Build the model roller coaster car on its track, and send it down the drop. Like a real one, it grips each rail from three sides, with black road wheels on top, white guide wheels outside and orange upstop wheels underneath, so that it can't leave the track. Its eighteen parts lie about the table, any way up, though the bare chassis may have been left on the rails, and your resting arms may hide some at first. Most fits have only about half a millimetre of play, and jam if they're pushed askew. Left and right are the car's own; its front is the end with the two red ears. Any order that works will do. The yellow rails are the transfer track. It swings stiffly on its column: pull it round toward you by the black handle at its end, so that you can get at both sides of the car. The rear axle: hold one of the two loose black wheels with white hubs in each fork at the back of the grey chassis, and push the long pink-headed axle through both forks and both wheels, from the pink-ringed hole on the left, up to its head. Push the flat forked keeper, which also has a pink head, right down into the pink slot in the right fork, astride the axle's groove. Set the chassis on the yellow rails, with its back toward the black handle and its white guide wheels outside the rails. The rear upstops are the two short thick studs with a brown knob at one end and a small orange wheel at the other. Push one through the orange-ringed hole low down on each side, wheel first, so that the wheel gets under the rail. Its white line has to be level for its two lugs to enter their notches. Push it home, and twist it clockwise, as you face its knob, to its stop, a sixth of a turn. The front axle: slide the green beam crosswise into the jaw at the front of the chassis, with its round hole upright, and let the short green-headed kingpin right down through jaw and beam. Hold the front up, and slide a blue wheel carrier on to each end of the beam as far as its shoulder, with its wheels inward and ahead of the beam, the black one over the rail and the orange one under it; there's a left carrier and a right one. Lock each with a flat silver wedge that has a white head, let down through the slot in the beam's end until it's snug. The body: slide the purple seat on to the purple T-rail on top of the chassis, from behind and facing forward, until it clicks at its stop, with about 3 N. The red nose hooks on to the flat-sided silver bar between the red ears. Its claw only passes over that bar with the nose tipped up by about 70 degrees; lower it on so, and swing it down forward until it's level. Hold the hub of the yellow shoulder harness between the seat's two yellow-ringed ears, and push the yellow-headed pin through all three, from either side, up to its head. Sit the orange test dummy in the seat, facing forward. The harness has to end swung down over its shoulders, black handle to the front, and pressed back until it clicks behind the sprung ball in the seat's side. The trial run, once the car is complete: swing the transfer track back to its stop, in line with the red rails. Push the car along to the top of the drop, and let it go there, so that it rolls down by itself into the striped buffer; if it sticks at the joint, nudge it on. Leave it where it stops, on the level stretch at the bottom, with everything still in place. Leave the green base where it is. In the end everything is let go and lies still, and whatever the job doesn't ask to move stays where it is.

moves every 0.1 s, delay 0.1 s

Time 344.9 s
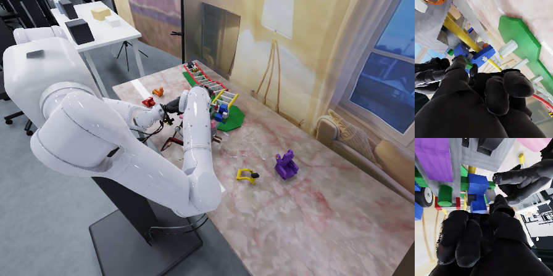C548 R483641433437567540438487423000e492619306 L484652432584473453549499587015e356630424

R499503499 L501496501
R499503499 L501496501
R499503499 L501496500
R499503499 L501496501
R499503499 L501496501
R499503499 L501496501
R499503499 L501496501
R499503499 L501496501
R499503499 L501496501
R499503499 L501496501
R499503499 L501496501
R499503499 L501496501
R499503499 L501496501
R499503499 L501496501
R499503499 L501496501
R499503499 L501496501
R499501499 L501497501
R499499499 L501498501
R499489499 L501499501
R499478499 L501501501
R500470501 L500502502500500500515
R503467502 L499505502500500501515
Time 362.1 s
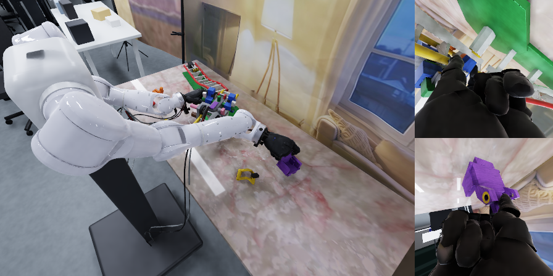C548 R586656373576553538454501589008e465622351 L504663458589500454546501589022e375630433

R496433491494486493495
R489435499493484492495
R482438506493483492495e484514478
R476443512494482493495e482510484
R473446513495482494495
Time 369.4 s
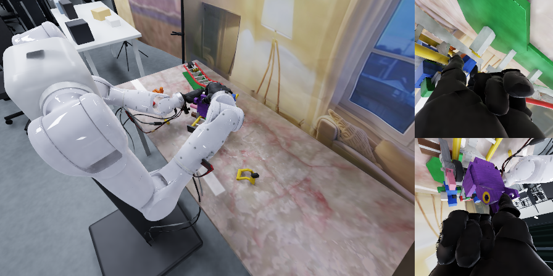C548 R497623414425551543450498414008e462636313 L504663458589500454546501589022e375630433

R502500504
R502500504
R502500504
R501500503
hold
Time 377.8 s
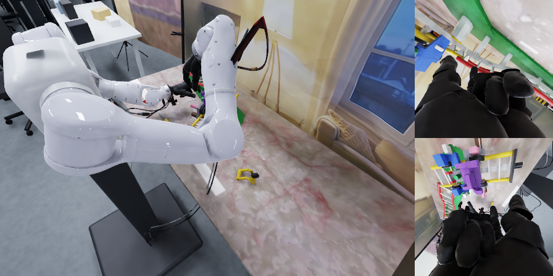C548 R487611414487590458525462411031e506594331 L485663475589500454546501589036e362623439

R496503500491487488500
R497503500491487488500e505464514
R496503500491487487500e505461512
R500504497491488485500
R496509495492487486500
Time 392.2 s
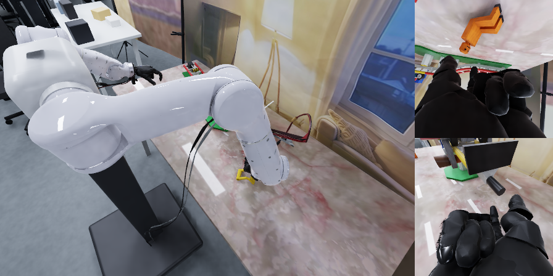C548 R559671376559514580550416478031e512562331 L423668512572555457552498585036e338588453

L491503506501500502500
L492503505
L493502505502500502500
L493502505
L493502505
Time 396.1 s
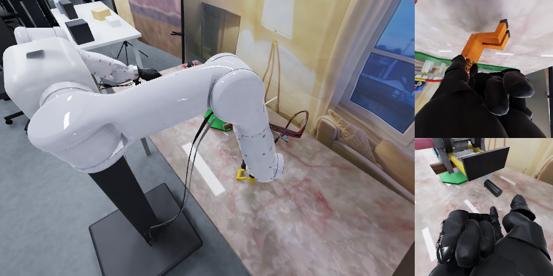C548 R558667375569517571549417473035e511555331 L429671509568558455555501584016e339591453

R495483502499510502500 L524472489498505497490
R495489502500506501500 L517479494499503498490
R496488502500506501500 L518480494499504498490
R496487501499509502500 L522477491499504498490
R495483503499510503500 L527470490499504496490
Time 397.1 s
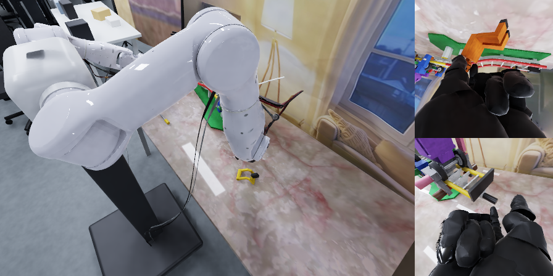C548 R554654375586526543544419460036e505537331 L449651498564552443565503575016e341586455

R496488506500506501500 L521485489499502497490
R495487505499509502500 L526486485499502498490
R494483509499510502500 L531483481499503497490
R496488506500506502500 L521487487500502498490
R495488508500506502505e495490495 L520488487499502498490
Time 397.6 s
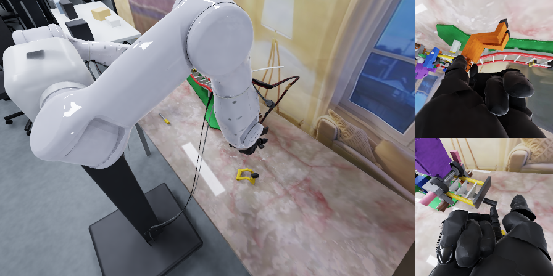C548 R552648377591530529540420455036e501530331 L461645490563549439569503573016e343590455

R495486507499510502505 L525487484
R493482512500510502500 L530484480499503498490
R495488509500505501500 L521488486499503498504
R496488509500505501500 L521488488499502498500
R495486507499510502500 L525488484499502498500
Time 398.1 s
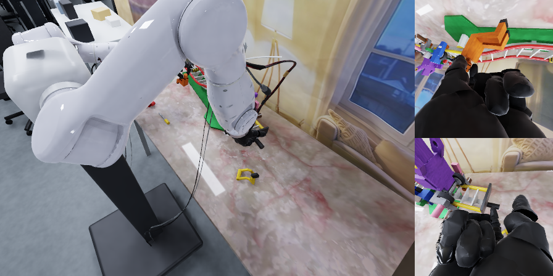C548 R549642379593534515536421451039e498525330 L471640483561547436571503570015e348596455

R493482512499510502500 L530483479499503497500
R495488510499505502500 L520488487
R489492511499505501500 L521488487499502498500
R483493512498508500500 L525488484499502499500
R477492517497507500500 L530484480498502498500
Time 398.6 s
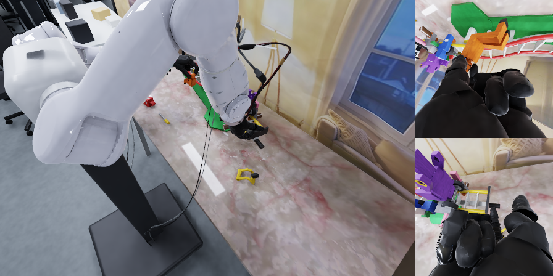C548 R544637383593537497530420447039e494522333 L484635474559544432574504567015e355602456

R485494512498504500500 L520487487499502498500
R489498520499502500500 L520488486499502498500
R491502526498502500500 L525488484499502498500
R488504534498501499500 L530485480499503498500
R492503522 L520489488
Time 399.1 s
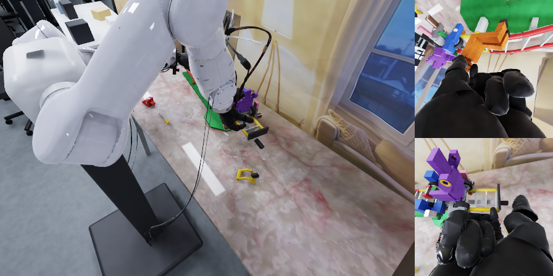C548 R539636392592537489527418449039e491522339 L495629466557542429577503564015e364607455

R497502524e502510511 L520489488499502498500
R502501529499501500500e503514514 L525489485498502498500
R501502537 L529486481498503498500
R500502526 L519489488
R500501510 L520489488499502499500e520507496
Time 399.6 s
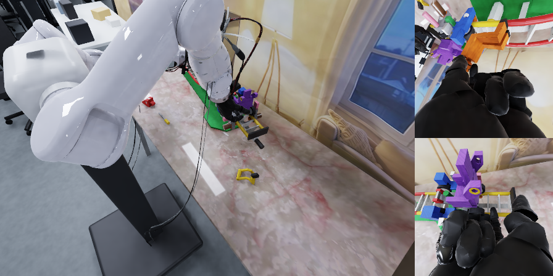C548 R538637406592536488526418450039e490527347 L506624458555539426579503561015e375611455

L525489485499502499500e526508494
L530484481498502497500
L520489489
L519491487499502499500
L525489485499503499500
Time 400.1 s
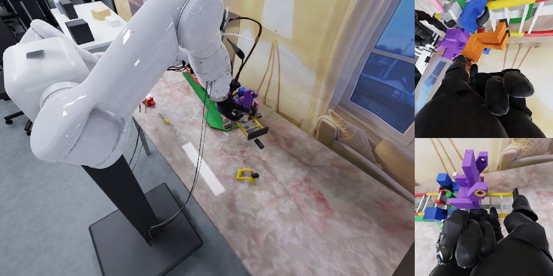C548 R538637407593536488526418449039e490528348 L517619451553536423581502558015e386613452

L530486479498503498500
L519490487
L518496485498503498500
L523500480498505498500
L525500475497506498500
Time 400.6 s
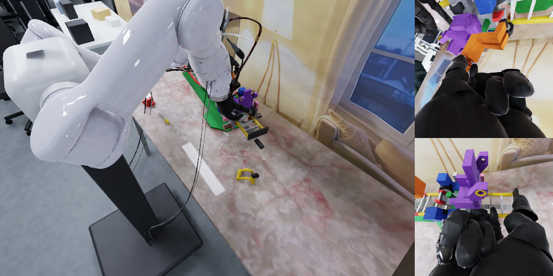C548 R538637407593536488526418449039e490528348 L528616442550532420585502553015e397613450

L517499484498503498500
L513502487498503498500
L512504487498504498500
L511505487498503499500
L509503490499502499500
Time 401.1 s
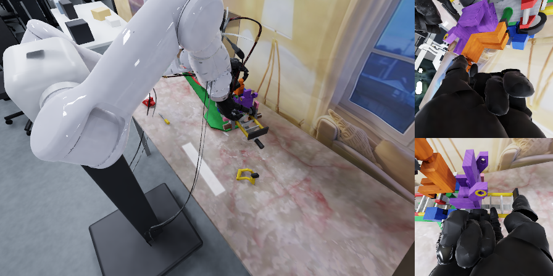C548 R538637407592536488526418449039e490528348 L536617433545528415588501547014e405613446

L507502491499502498500
L506502493
L505502494499501499500
L505502494499502499500
L505501495
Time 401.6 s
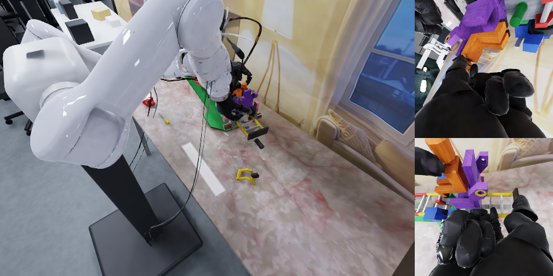C548 R538637407592536488526418449039e490528348 L539619429542526413590500544014e408614444

L505501495499501500500
L504500496
L502499499
hold
hold
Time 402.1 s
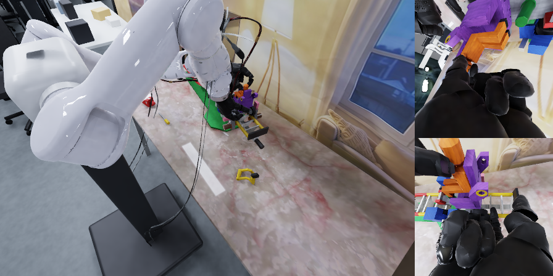C548 R538637407592536488526418449039e490528348 L540620428541525412590500543014e410614443

hold
L501504501499503501500
L502509502498506502500
L502512503499503502500
L501511502
L500509500
L500509500
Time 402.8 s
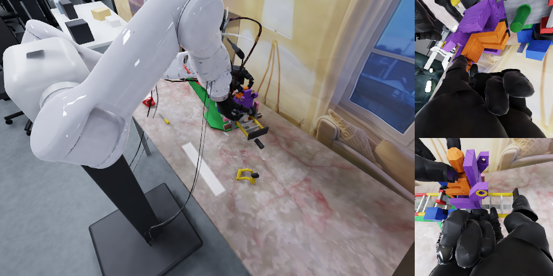C548 R538637407592536488526418449039e490528348 L541623428537524410592502538014e412613443

L500509500
L500508499
L500507499
L500507499
L500505499
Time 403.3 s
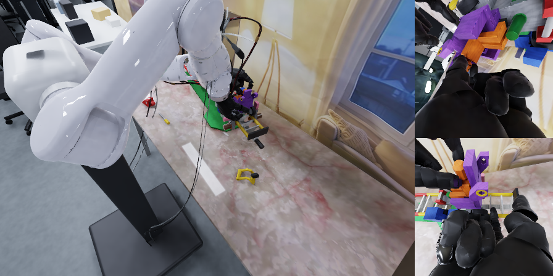C548 R538637407592536488526418449039e490528348 L541626428537524410592502538014e412613442

L500503499
hold
hold
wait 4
L500500500500500500515
L500500500500500500515
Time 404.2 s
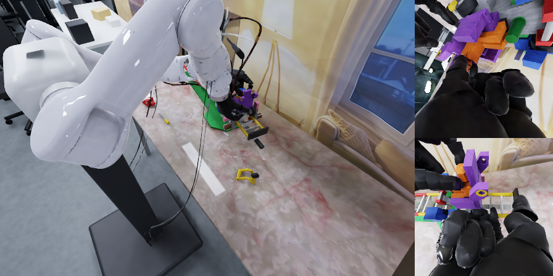C548 R538637407592536488526418449039e490528348 L541627428536524410592502538015e412613442

L500500500500500500507
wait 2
L500500501
L497498508500500500506
L494496514500500500506
L495496514
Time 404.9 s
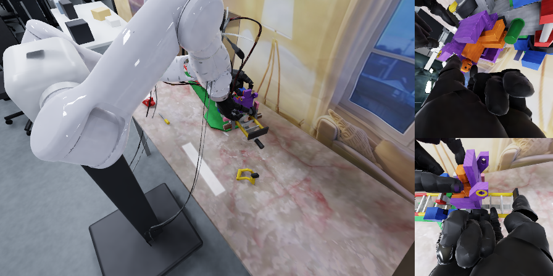C548 R538637407592536488526418449039e490528348 L540628429536524410593503538027e411613442

L496495512500500500507
L496495511500500500506
L497495514
L497496511
L497496510
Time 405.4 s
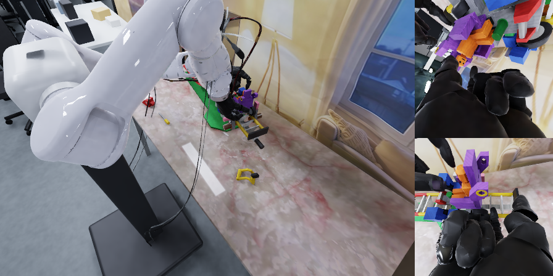C548 R538637407592536488526418449039e490528348 L538626434536524410592503538033e410612444

L497496510
L497496510
L498496509
L499497506
L499497504
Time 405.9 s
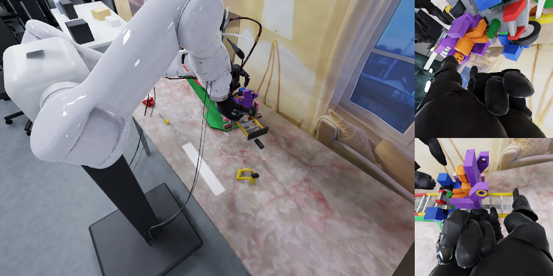C548 R538637407592536488526418449039e490528348 L537626437536524410592503538033e409612445

L499498503
L500498502
L500497502
L500497502
L500498501
hold
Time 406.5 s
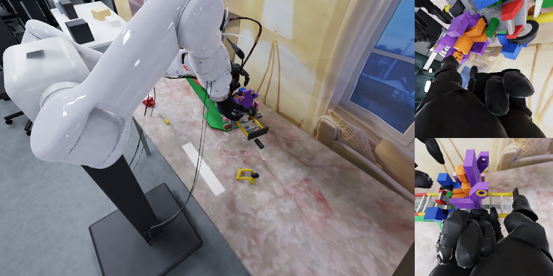C548 R538637407592536488526418449040e490528348 L537625438536524410592503538033e408612446

hold
L486497496500499500514
L472495492500498501514
L464496489500498501506
L476498491
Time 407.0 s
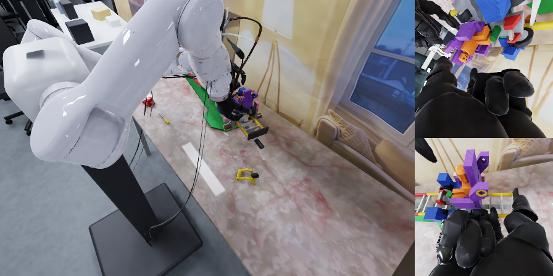C548 R538637407592536488526418449040e490528348 L530623437538524411591503540046e401614447

L476501495500497502508
L469501498499494503508
L462501498500494502500
L476501497500497501500
L478504504500495502505
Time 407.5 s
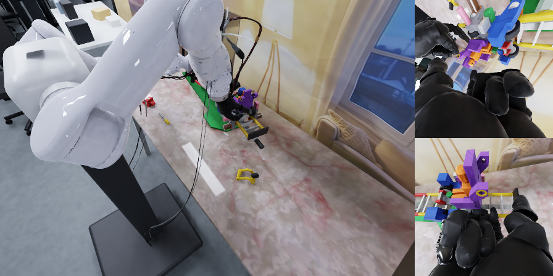C548 R538637407592536488526418449040e490528348 L515622435544526414588506547053e384616449

L472507512500491504505
L467509515500490504500
L479506508499494502500
L479507509499494503500
L474509515500491504500
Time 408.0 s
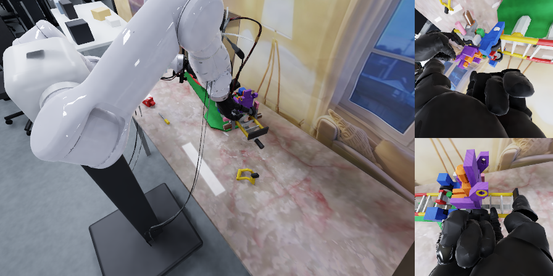C548 R538637407592536488526418449040e490528348 L503625440554528420581511558058e371615450

L469510518500489504500
L479507510500494503500
L479508510500494503500
L474509515500491504500
L469511517500489505500
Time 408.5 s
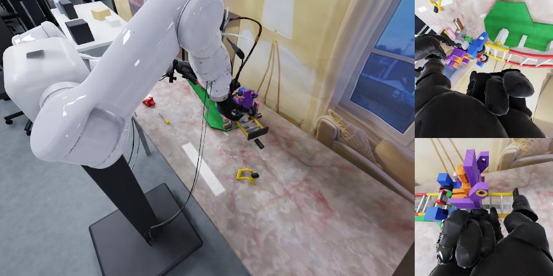C548 R538637407592536488526418449040e490528348 L491628448564531429570515570058e359612450

L480507510500493503500e481495495
L479508510500494503500e482495494
L473509514499491504500
L469511518500489505500
L480507510500494503500
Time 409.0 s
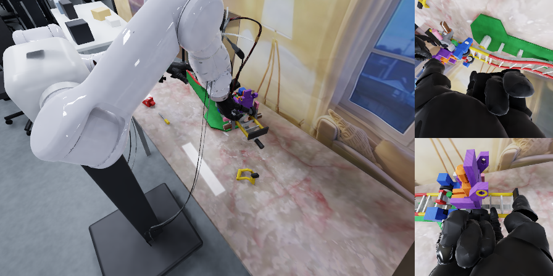C548 R538637407592536488526418449040e490528348 L478632456572535440557519580058e347607448

L479509509500496502500
L473511514501494503500
L468515516502493505500
L479510510501496503500
L479512509501499502500
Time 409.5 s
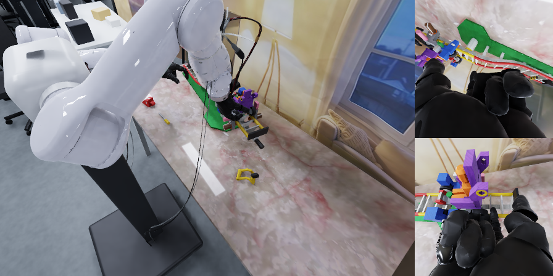C548 R538637407592536488526418449040e490528348 L466636463576540448548520586058e337599447

L474514512503500502500
L468519516504499504500
L478514510502499503500
L477514510502500503500
L473515513503501503500
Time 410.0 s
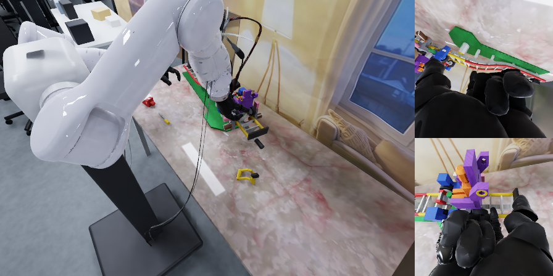C548 R538637407592536488526418449040e490528348 L455641467575544450547518586058e330592444

L467520517504500503500
L478514511502500502500
L477514510501500503500
L473514513503501502500
L466519516504500503500
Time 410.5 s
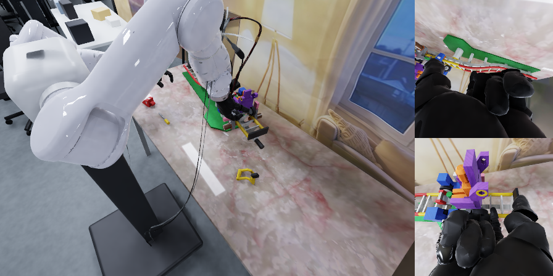C548 R538637407592536488526418449040e490528348 L444647473572549450550514586058e325590439

L477514511502499502500
L478513511502499502500
L473515513504501502500
L467519516504500503500
L478513511502499503500
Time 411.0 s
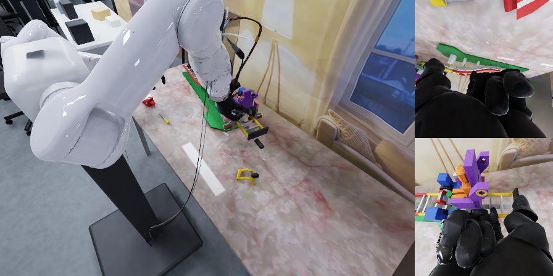C548 R538637407592536488526418449040e490528348 L431654479569555452551510585058e321589433

L479514511502500503500
L475517514504501503500
L468522517505500503500
L479514510503500502500
L479517509502500503500
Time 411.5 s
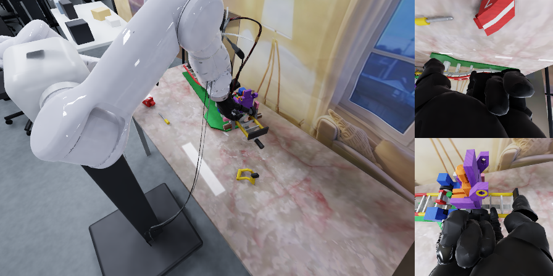C548 R538637407592536488526418449040e490528348 L420661486566560455552506585058e319588431

L476520512504502503500
L473524515504501504500
L482516511503500503500
L485513508503501502500
L486512507503501502500
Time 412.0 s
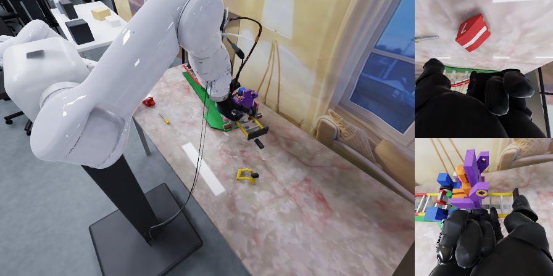C548 R538637407592536488526418449040e490528348 L410669491562566458554503584058e320588432

L486513508502500503500
L489510506502501502500
L491508505
L492508503
L493507503501500501500
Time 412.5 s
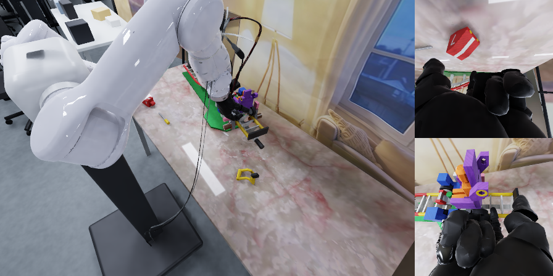C548 R538637407592536488526418449040e490528348 L405673494560569460555501584058e321589433

L493506503
L494506503502500501500
L494506503
L496505501
L497503500
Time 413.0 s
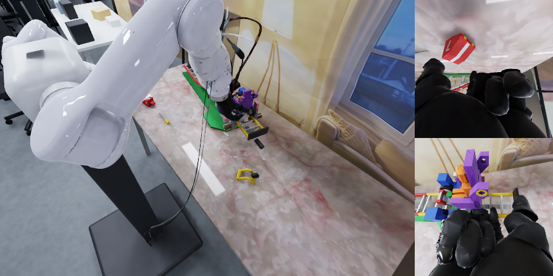C548 R538637407592536488526418449040e490528348 L402675496559571461555500583058e321590434

L499502499
L498501500
L498501500
L498501500
L499501500
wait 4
L507508495
L512515492
L514515491
L508508496
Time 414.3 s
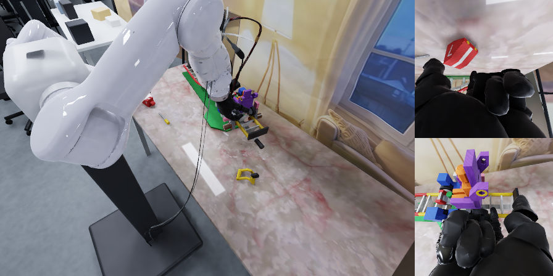C548 R538637407592536488526418449040e490528348 L405680494559571461555500583058e322592434

L507506497
L506507497
L507507495
L506506496
L504505497
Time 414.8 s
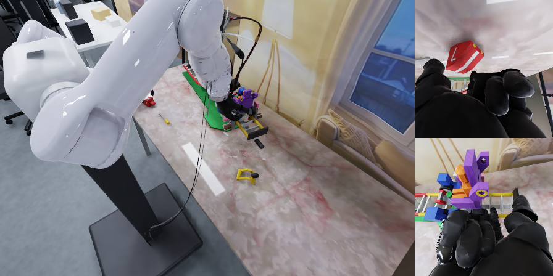C548 R538637407592536488526418449040e490528348 L408683492559571461555500583058e324595434

L504505498500500500494
L504505498500500500494
L505505497
L503504498
L502502499499500500477
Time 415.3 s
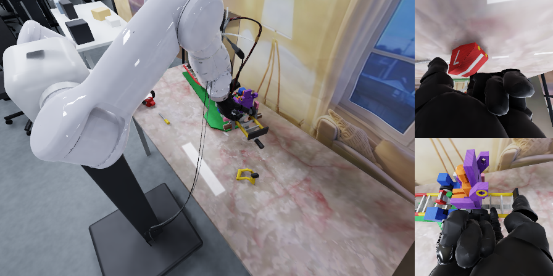C548 R538637407592536488526418449040e490528348 L410686490559571461556500583053e325598434

L500501500500500500477
L500500500500500500492
L500500500500500500492
L500500500500500500492
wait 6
R489492496504498506500 L507486502
R477484492509495511500 L514472503
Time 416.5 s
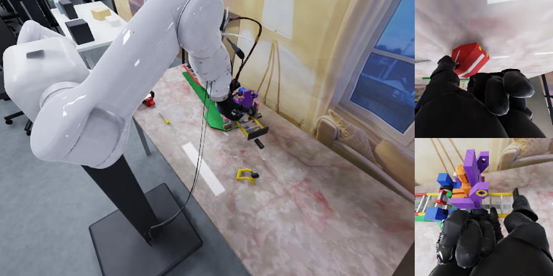C548 R537637407592538489528419449040e491528347 L410685490559571461555500583041e325598434

R481484496510495511500 L526470504502501500490
R486492501508496509500 L532478502
R489495504507496508500 L536482501501501500490
R492497503504497506500 L527487500
R494498504505498505500 L527486500502502500490
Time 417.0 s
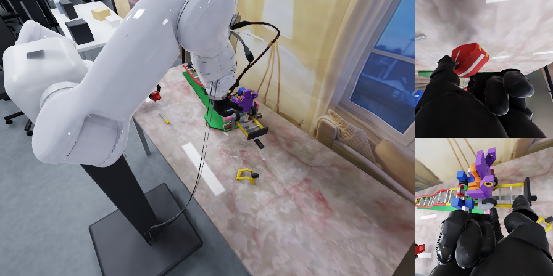C548 R529632406584554502544432441040e494523335 L422675492557572462556500583041e326595438

R493498507507496507500 L530485500502502501490
R491499507507496509500 L537480500503502501490
R495500505504498506500 L526486500
R495500506504498505500 L526484497504503501490
R492499508507496507500 L528483495506504504490
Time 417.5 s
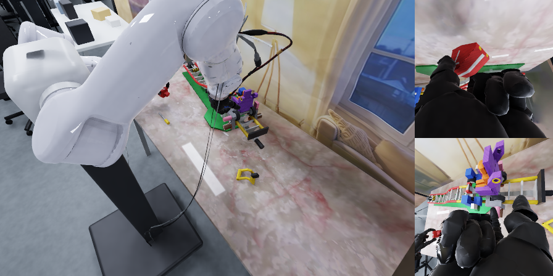C548 R526631409577562512555444438040e497524330 L435669492554576463557499582041e331596442

R492500508508496508500e512510486 L535477493507505504490
R495500504504498506500 L524483495505503502490
R492501507505499506500 L524482494506503503490
R488501512509499508500 L526481492509505507490
R487503511509499509500 L532475490509506506490
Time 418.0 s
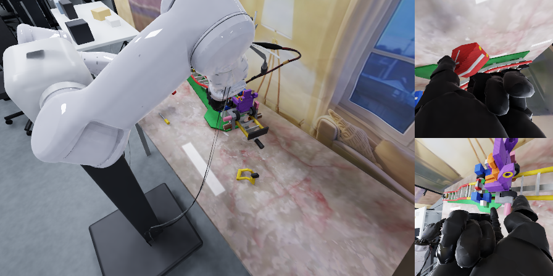C548 R522631413568569523564459435040e501528326 L447662489544584469562496578041e336597447

R486506513508503506500 L532475490509505506490
R483508516509507505500 L532475489510506506490
R479510515508506505500 L531475489509506505490
R481512512507508503500 L531476489508505506490
R483513512507510502500 L533475489509506507490
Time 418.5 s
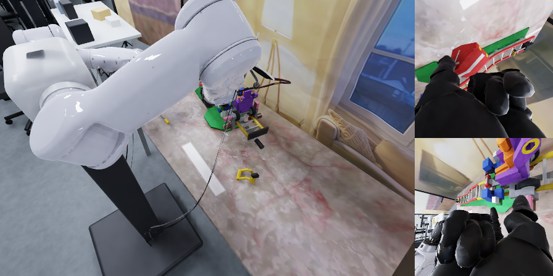C548 R515634420565571528560475424040e505534326 L460652485529594481569493572040e346600452

R482513511505508502500e506517508 L533475489509506505490
R486514509505509502500 L532476489509506505490
R489515507507510502500 L532478488509506507490
R489516505506509502500 L531479490508505506490
R492518504505509502500 L531479490509505506490
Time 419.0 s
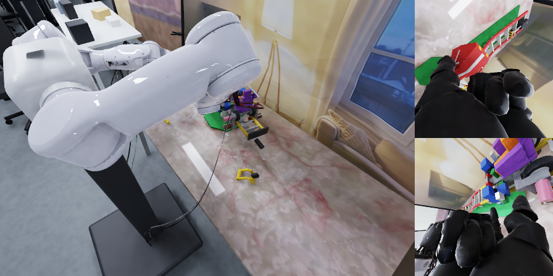C548 R511640425569569524545486412040e507542331 L475642480514599495577492563040e363607455

R494518504506510502500 L532479490510506507490
R496518502506510502500 L530481489508506506490
R497518502506510502500 L530481490508505506490
R498518503506510502500 L531481490510505507490
R497517503506509501500 L530481490509505506490
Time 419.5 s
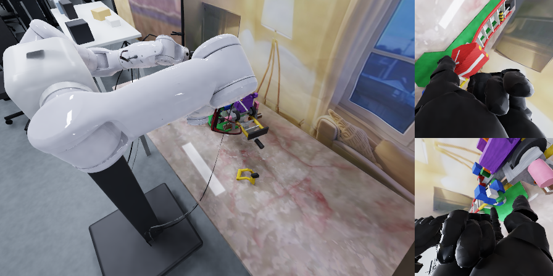C548 R510648426571568518527498404040e508552336 L489634476500599511583494555040e382608456

R497510502503504501500 L530483490508505507490
R496504500 L531483489509505508490
R500499501 L531483488509505507490
L531488485508504505490
L531494482506504504490
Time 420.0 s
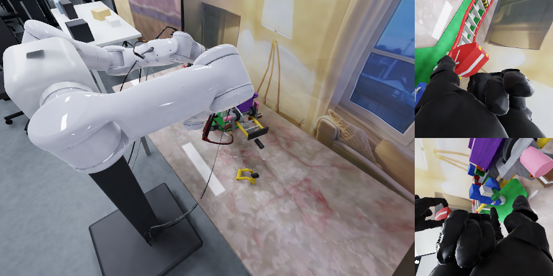C548 R509652427571568517522502402040e508557339 L505626470488595528588497547040e403605453

L532498479505504505490
L521498487504502503490e524498487
L520502485502501501490e520501485
L523508481501500501490
L525509476501501502490
